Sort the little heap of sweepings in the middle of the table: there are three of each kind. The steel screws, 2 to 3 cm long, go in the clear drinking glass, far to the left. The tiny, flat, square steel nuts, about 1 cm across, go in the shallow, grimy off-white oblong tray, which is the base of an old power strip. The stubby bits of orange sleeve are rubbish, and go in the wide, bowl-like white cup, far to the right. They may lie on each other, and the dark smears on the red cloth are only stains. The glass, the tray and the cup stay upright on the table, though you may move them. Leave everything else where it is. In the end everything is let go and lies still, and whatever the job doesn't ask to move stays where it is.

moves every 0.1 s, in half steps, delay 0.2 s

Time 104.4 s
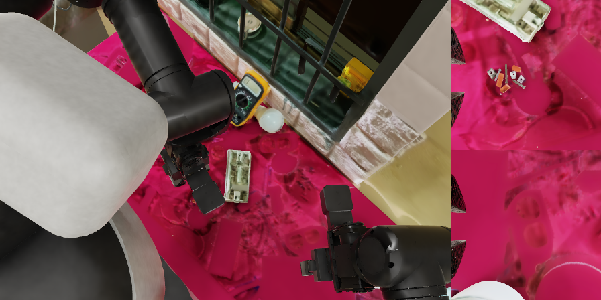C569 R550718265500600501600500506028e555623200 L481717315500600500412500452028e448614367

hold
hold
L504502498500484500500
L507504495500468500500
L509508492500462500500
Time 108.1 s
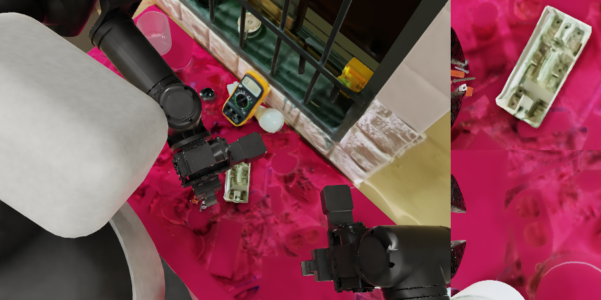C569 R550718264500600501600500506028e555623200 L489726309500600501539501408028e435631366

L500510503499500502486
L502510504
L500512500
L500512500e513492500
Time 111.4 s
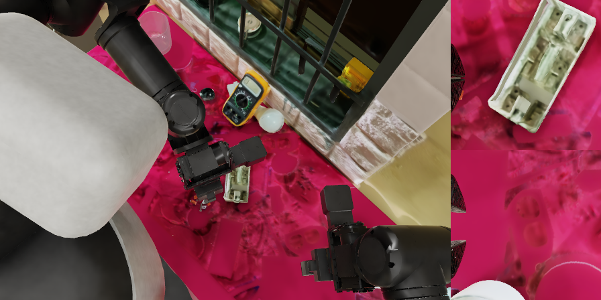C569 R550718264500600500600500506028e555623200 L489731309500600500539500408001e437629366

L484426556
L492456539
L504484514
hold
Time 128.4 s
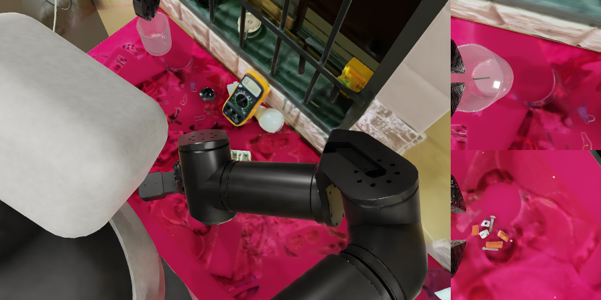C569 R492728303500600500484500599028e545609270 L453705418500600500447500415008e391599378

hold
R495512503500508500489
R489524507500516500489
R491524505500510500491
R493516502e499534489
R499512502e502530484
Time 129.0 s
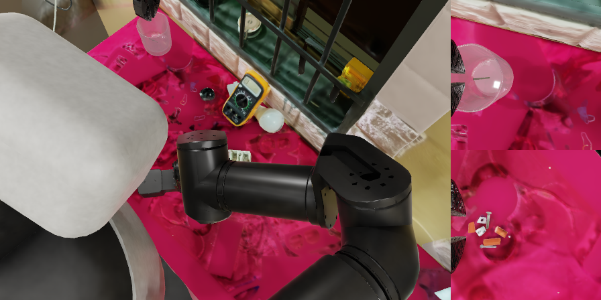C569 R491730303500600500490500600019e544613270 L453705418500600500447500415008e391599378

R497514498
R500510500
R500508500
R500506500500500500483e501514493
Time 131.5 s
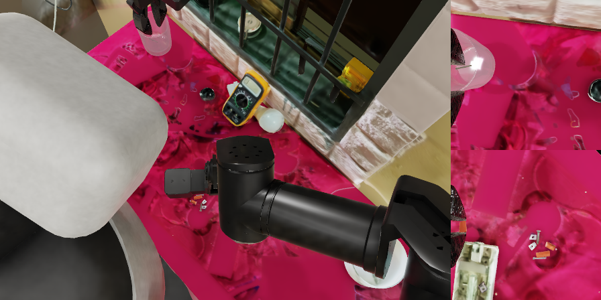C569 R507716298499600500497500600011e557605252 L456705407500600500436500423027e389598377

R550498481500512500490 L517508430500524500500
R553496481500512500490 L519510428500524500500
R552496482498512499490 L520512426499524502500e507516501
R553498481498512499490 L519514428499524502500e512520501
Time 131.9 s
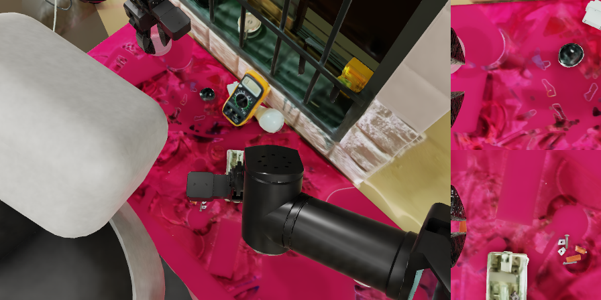C569 R517715294499600500505500600011e560602243 L460706393500600501424501435028e389599377

R552498482500512500490 L521518425497524500500
R555496479501512498490 L521518428498524499500
R553496481500512497490 L517520430500524500500
R553496481498512499490e504500452 L516522428499524502500
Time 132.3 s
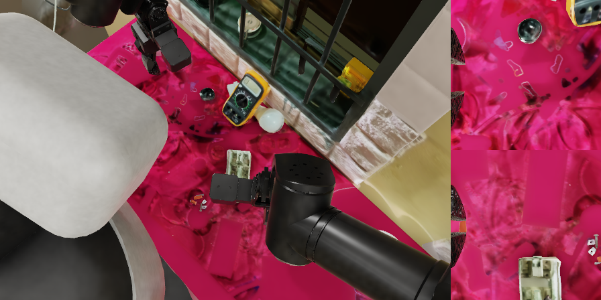C569 R525715291499600500512500599011e562600235 L463708381500600500415500447028e391601378

R552496482500512500490e504500450 L517522427499526502500
R550496481500514500490 L516520428499526502500
R550494481500512500490 L515520426499524502500
R553494481500512500490 L517518427500524500500e537526501
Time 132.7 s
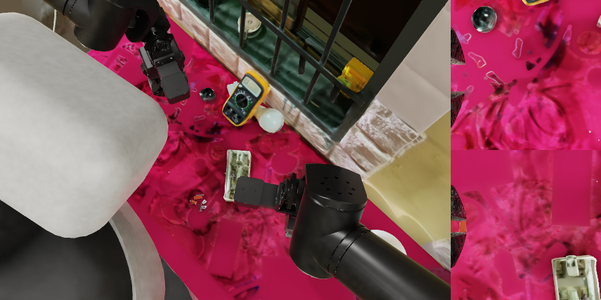C569 R537714287500600500521500598011e564599225 L468712366500600500407500464028e398603379

R553494481501512498490 L517518427499526502500e538528500
R553494481500512497490 L517516424497524500500
R552494480498512499490 L520514426500524500500
R552494482500512500490 L517514424499524502500
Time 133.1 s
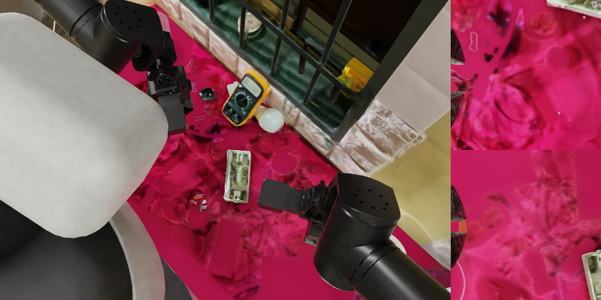C569 R547712283500600500529500596011e564597217 L472716352500600500402500480028e407607379

R553496481500514500490 L517514424499524502500
R552496480498514499490e494508465 L516514428499524502500
R552496480498512499490e495508468 L515514426499526502500
R549498483502512501490 L516512428500526500500
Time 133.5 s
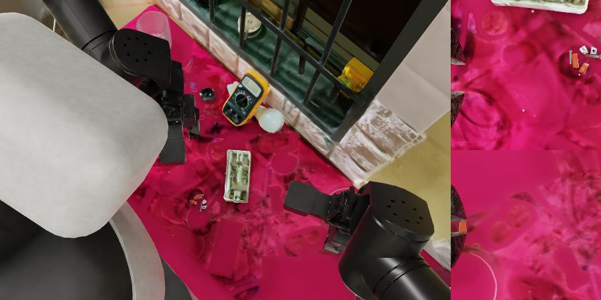C569 R556711280500600500536500593011e563596212 L476718340500600501400500494028e416610378

R550500481500512500490 L515512426499524502500
R553498481501512498490 L514514427499524502500e556528478
R552496482501512498490 L517516430500524500500e555528475
R553498481500514500490 L517518430499524502500
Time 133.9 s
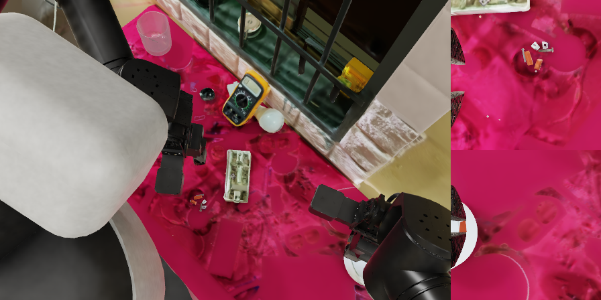C569 R567711276500600500544500590011e562597206 L480720324500600500401500514028e430614375

R533498490500508500490 L511510457500514500500
R530498491498506499490 L508510463500510500500
R530498491 L509514459500510500500
R535498492501504498490 L510514455500510500500
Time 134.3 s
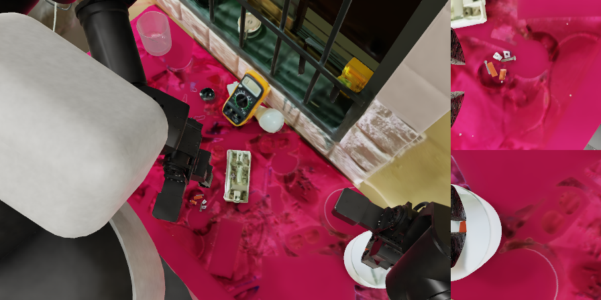C569 R575711272500600500550500586011e562597203 L483722313500600500404500527028e440618370

R521498493e496508489 L504510475
R518498494 L503510480
R515502494 L505510481
R516502492 L505510478
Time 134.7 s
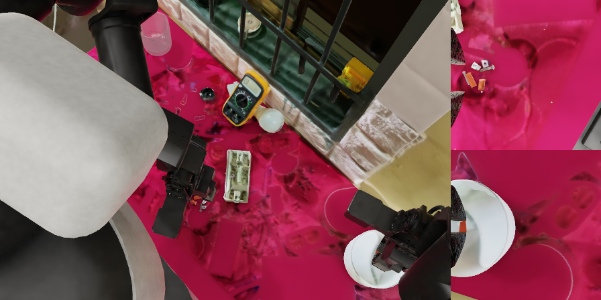C569 R580710271500600500551500586011e561598202 L484724306500600500405500531028e445621366

R513500493 L504508482
R511500493 L504508485
R511500496 L504506485
R509500495 L504504488
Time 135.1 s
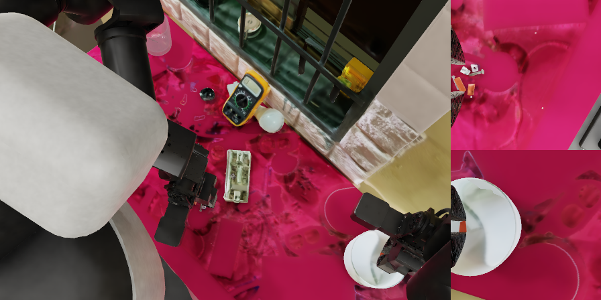C569 R582711270500600500552500586011e561598202 L485726303500600500405500531028e448623364

R509500495 L504504488
R509500495 L503506490
R508500496 L502504491e497514495
R504502498 L502502494e494512498
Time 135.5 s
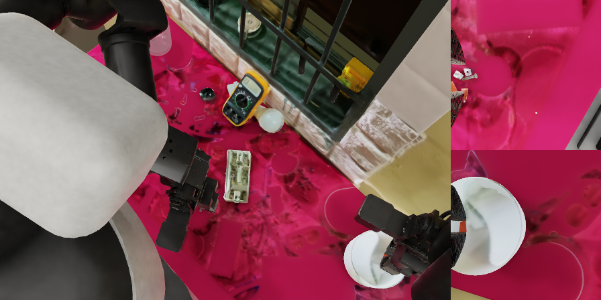C569 R584711270500600500552500586011e561598201 L486727301500600500405500531028e449624362

L500502497
hold
hold
R504522495 L498514496499486502483
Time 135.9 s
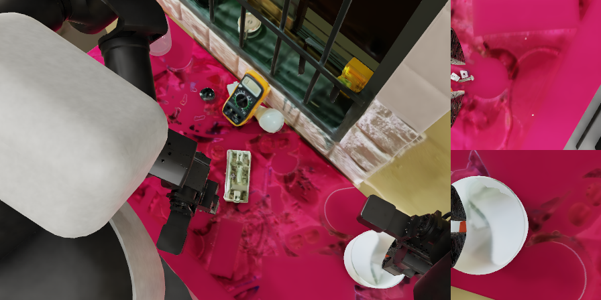C569 R584711269500600500552500586011e561598201 L486727300500600500405500531028e448626362

R506542492 L499526492499470502483
R503552490 L497526490499478502487
R501554493 L497520490499494502495
R499556494 L500514497
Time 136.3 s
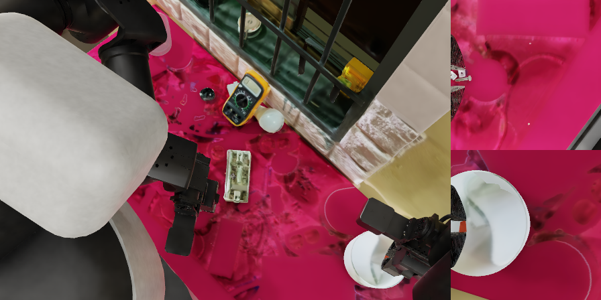C569 R586714269501600501552499586011e561599202 L486730300500600500402500521016e448630360

R498556493 L500512497
R497540495 L500510497
R497522495 L498510499
R498508499499500502519e497512498 L498506499500500500488e491510498
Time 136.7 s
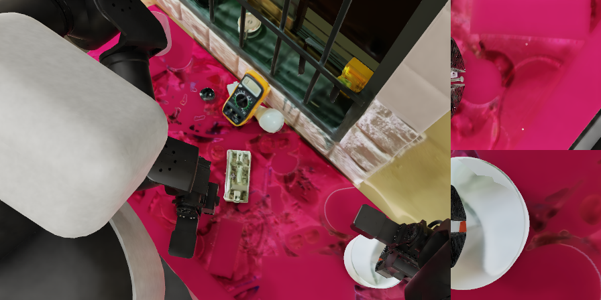C569 R586726269500600500552499586010e562604207 L486733299499600500402499518012e447633359

R498504499500502500519 L497502498500500500488e493508499
R500502500500502500515 L494502498500500500494
R498500499500500500506 L496502499500500500495
L494502498499500502495
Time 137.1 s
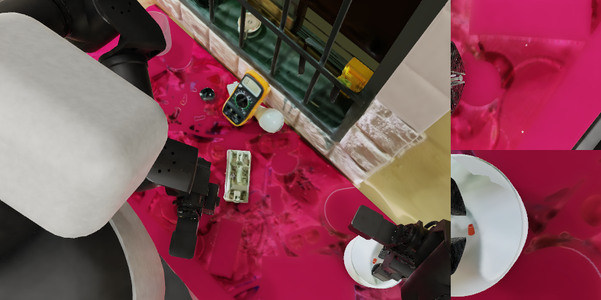C569 R586728268500600500552500585024e562606208 L487733299500600500402500518006e446634358

L496502499499500502495
L496502499
L496502499
R500484500 L496490499
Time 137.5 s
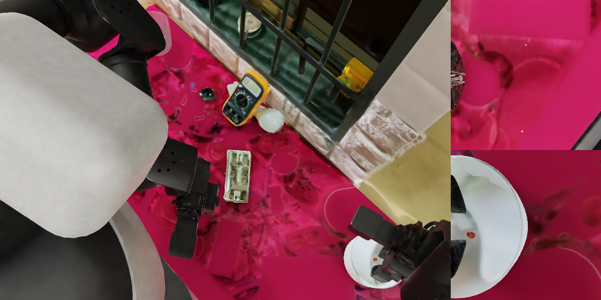C569 R585728268500600500552500585027e562606207 L486733299500600500402500518006e446634359

R500466500 L496478499
R503448502 L499452514
R505438504 L501432528
R503434505 L498424547
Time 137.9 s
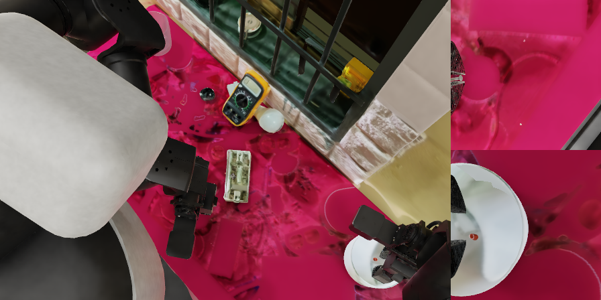C569 R585723268500600499552501585027e561604205 L485731299499600500402499518006e446632360

R503434505 L493426558
R502460504 L497454539
R505486504 L504482514
L503496500
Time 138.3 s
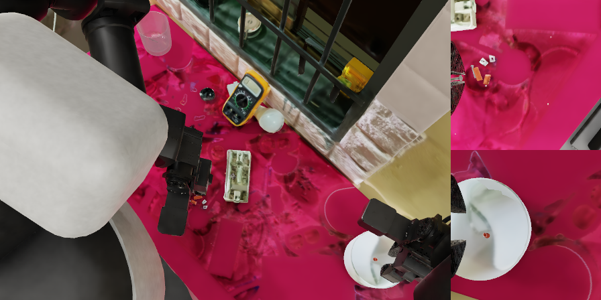C569 R585712268500600500552500585027e561600201 L483718308499600500402499518006e441623368

L503496500
L503496500
L503496500
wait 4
R474500510500502500500 L493498528500496500495
R450500519500504500500 L485496554500490500495
R432500528502502501500 L483496570501486498495
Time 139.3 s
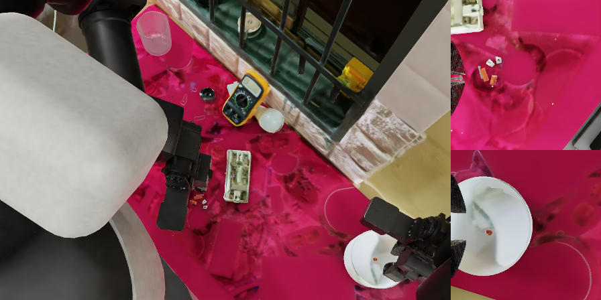C569 R585711268501600500553500585027e561599200 L483716310499600500402500518006e439621369

R433502526502504501500 L481496566500486500495
R435504525500504503500 L478496567500486500495
R435504525499504502500 L481494569500488500495
R435504525500504500500 L480494568500488500495
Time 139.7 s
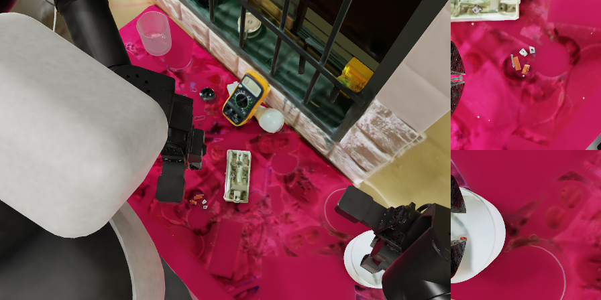C569 R574711273500600500556500583027e561600202 L479715323500600500400500509006e427617375

R431506527502502501500e503524522 L483494570500486500495
R435510525502504501500e501530524 L481496569502486501495
R433512526 L484494572503486500495
R432514525502504501500 L481494569500486500495
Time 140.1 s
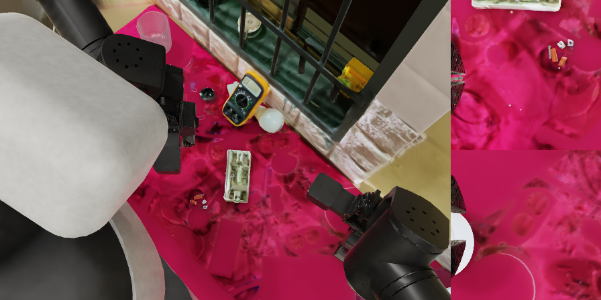C569 R563711277501600499559500581027e562602207 L476714334500600499400500502006e416613378

R435514525 L480494571500486500495
R433516524500504503500 L483492573500486500495
R436518523499504502500 L483490570500486500495e445494495
R435516525500504500500 L484490572501484498495e449496493
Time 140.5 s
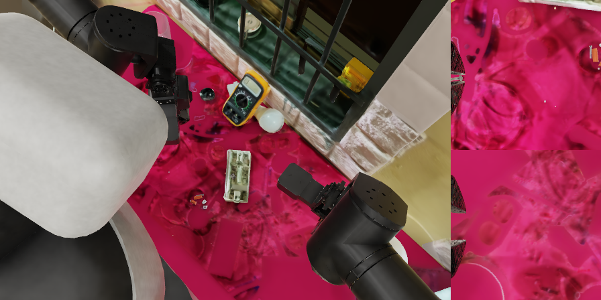C569 R549714282501600500563500578027e562608215 L472713349500600499400500492006e404609379

R433514524502504501500 L481492569500484500495
R432514525500504503500 L480490568500486500495
R433512524500504503500 L483488570503486500495
R433510526502504501500 L481488569502486501495
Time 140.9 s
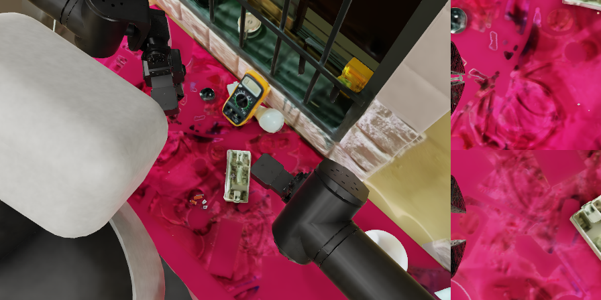C569 R537717286501600499566500575027e561616224 L468711363500600499402500482006e394607378

R433510524502506501500 L481488569500486500495
R430510524500506503500 L481488572500486500495
R431510522500506503500 L481490572500486500495
R441506527 L483490570501486498495e478502493
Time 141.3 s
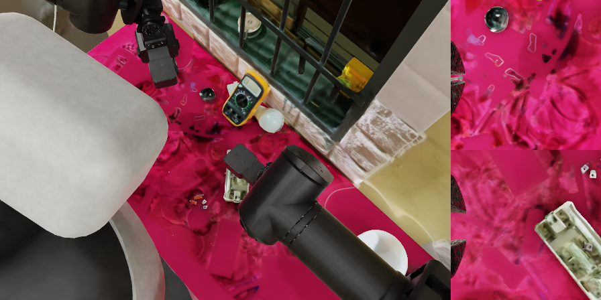C569 R527719291501600500568499573027e557625232 L465708375500600500403500474006e389605377

R445502531501506498500 L480490571500486500495e481504492
R446504529500506500500 L480494568500486500495
R445506528500506500500 L481496569500486500495
R442510525500506500500 L480498568500486500495
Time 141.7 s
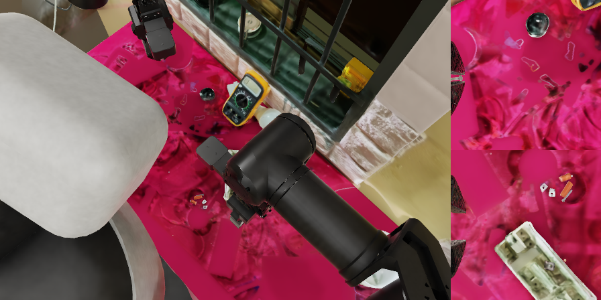C569 R511721295500600500571500570027e552628246 L461706390500600500407500464005e384604375

R440514521499506502500 L480496571502486501495
R464508513 L487496543502492501495
R467510510e489492527 L492498537500494500495
R466510514500502500500e490486533 L490500538498494499495
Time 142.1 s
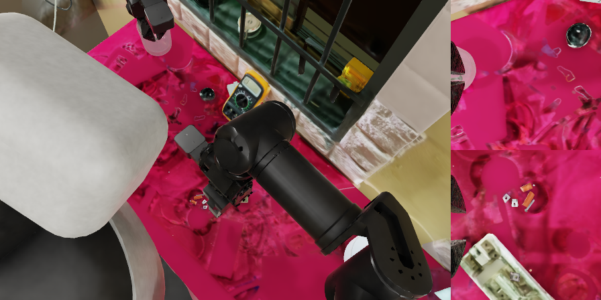C569 R501723300500600500574500567027e545631255 L457705403499600500410499456005e384604375

R470510512 L488500544501492498495
R485508506501502498500 L495500526
R485508503 L497500520
R482510501e497474526 L497500520
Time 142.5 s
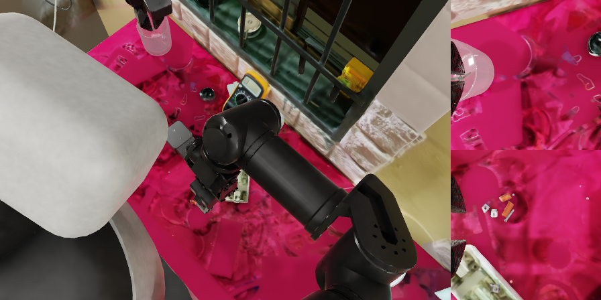C569 R494724303500600500575500566027e543630261 L455705410500600500412500452005e384604375

R479510504e498464532 L495500522
R498506503 L498500516
R496506502 L500500513
R490504503 L499500512
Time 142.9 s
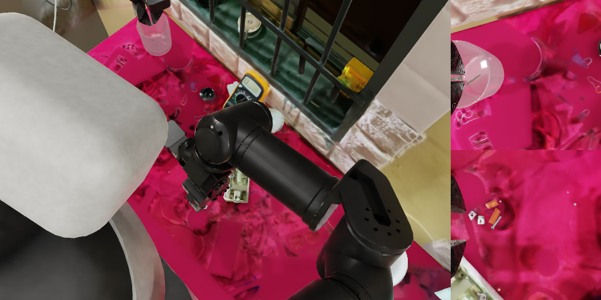C569 R491726304499600500576500565027e542627264 L454705414500600500412500452005e385604376

R490504503e495480519 L499500512
R489506501e497478520 L500500510
R499504502 L500500510
R496504499 L499500507
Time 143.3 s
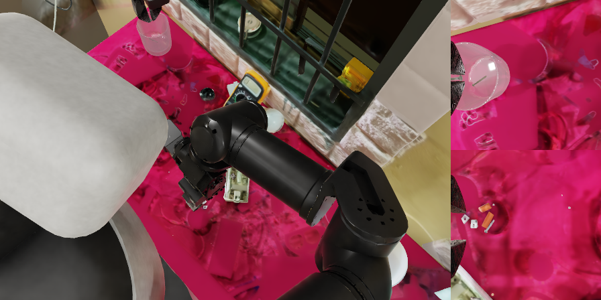C569 R489727304499600500576500565027e541626266 L453705416500600500412500452005e385604376

hold
hold
hold
hold
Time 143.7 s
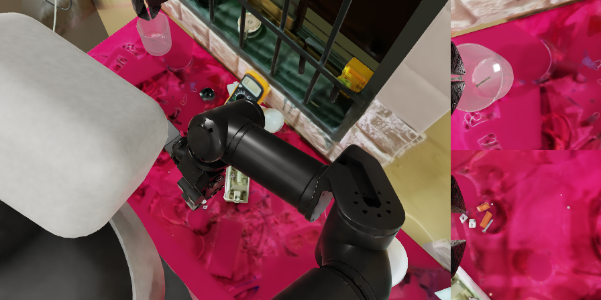C569 R488727305500600500575500566027e540625268 L453705418500600500412500452005e386604376

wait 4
R497512500500500500488 L502524501
R493524499500500500488 L503548502
R494524495497500500491 L495564496
R497520495 L492566497
R500516500 L492566497
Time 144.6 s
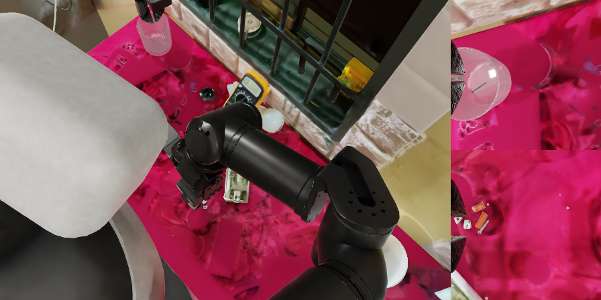C569 R488730305500600501575500566019e540626268 L454709418501600501412501452005e388605376

R498514499 L492564497
R500508500 L492544494
R500506500 L492526497
R500504500500500500484 L496512499499500502514
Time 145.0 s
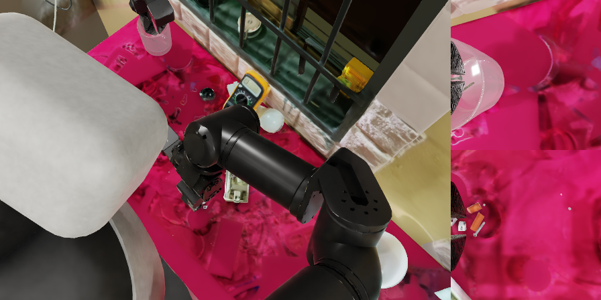C569 R487733304500600499575500566016e538628268 L454722418501600500412501452005e393610377

R498502499500500500484 L495506496
R502502501503500500490 L495504496
R503502502503500500493 L497504498499500502496
R503502500500500500493 L497502498
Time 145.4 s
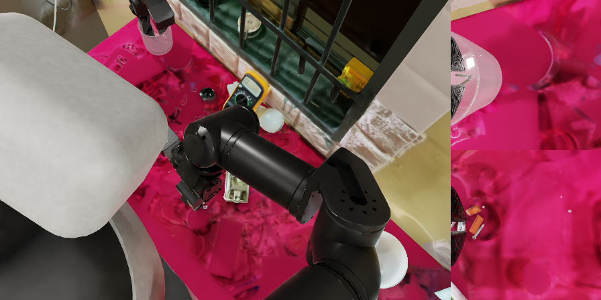C569 R487734304500600499575501566008e538628268 L454724418500600500412500452013e394611377

R503502500500500500493 L497502498
R504502501 L497502498
R504502501 L497502498
hold
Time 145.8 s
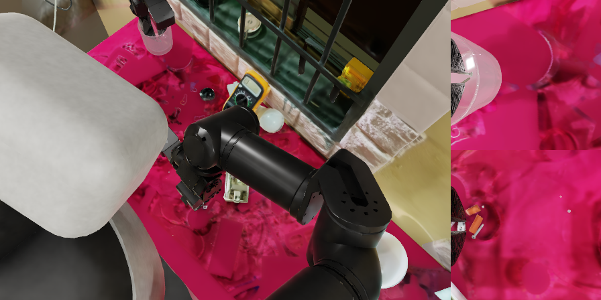C569 R487734304499600500575501566008e538628268 L454724418500600500412500452009e394611377

hold
R503494500 L499480502
R504486501 L499462502
R509466507 L503440505e468486495
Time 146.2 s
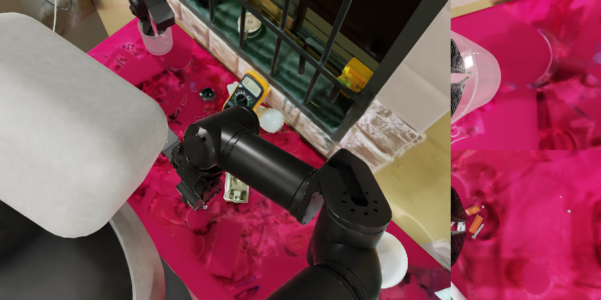C569 R487734304499600500575501566008e538627268 L453724417500600499412499452009e394610377

R518450516 L506428505e465486493
R527444527 L508424503
R535446530 L508424503
R524466521 L506452505
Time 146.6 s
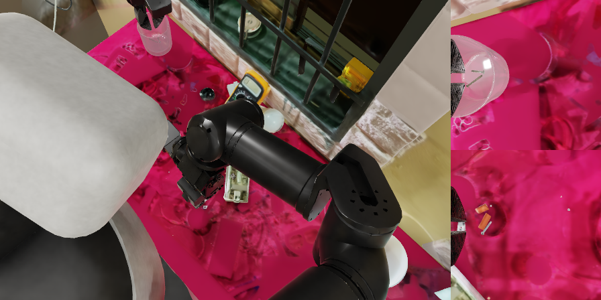C569 R489727305499600499575501566008e540624268 L452713417499600499412498452009e389608376

R510486510e503480505 L506482505
Re501488506
hold
hold
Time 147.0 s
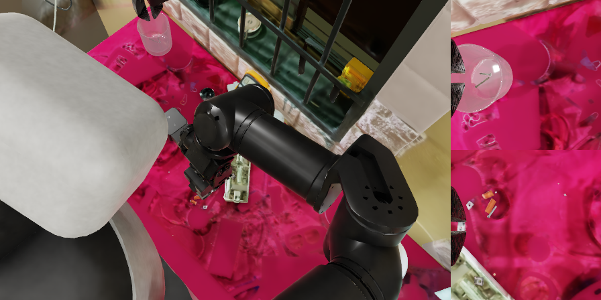C569 R492722308499600500576501566008e542619269 L453705418500600499412499452009e386605376

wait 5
R509504507500484500493
R520506513500466500493
R526506515501460498493
R527506514500460497493
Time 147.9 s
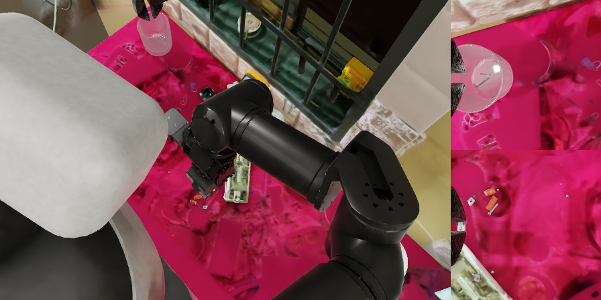C569 R493722309499600500570501572008e542617270 L453705418500600499412499452009e386605376

R529508512500460497493
R531510512500460497493
R534512509500462497493
R531512509500466497493e505486497
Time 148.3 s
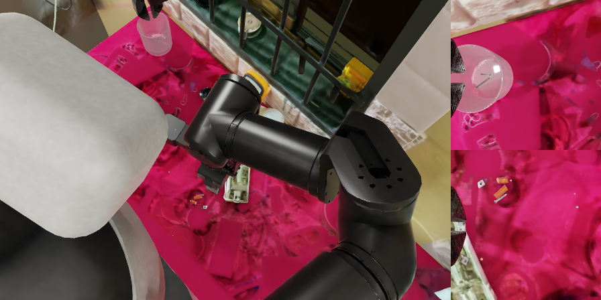C569 R497723313498600500549501587008e542610273 L453705418500600499412499452009e386605376

R523510506500478497493e507506491
R510512500500486500493
R507514498500488500493
R512512501498490499493
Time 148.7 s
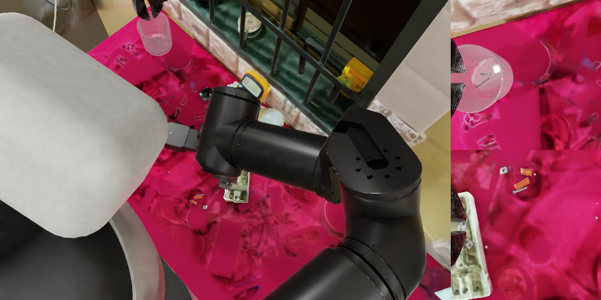C569 R502725315500600500526500597008e543605273 L453705418500600499412499452009e386605376

R510510503498492499493e506518489
R512508504501492498493e510524485
R503512500500494503493
R499508502
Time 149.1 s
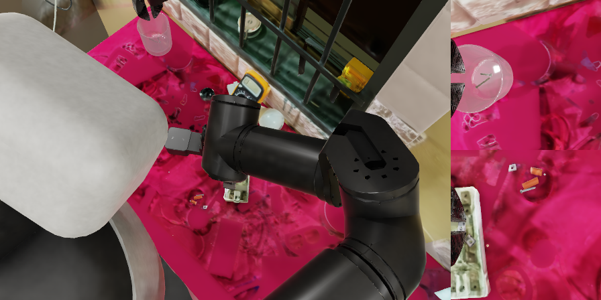C569 R504727316501600500518500598008e543606272 L453705418500600499412499452009e386605376

R506508499498498499521
R501506498500500500521
R500504497500500500517e506522487
R500504497500500500507e506520487
